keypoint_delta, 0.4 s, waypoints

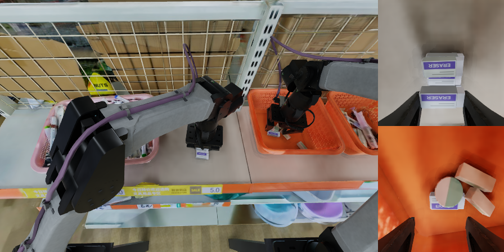R 299 509 303, -2 100 -1, 97 1 -23, 53. L 44 511 238, -1 100 -1, 99 0 -12, 41. Camera 554, 0 85 53, 100 0 0

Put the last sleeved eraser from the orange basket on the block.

R502502501499500504508498503 L501501499493499501506499499
